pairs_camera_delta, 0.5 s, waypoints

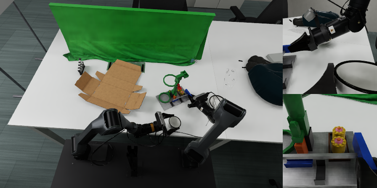R 340 17 1048, -39 -52 76, 91 -34 24, 11. L 195 165 897, 96 -19 20, 26 83 -50, 76. Camera 934, 2 -52 -85

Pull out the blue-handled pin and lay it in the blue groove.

R: position x=+1 y=-3 z=+1 rotation rx=+0.5 ry=+0.6 rz=-0.4 grip=-11 | L: position x=+2 y=-8 z=+14 rotation rx=-0.1 ry=+0.1 rz=-1.3 grip=-41
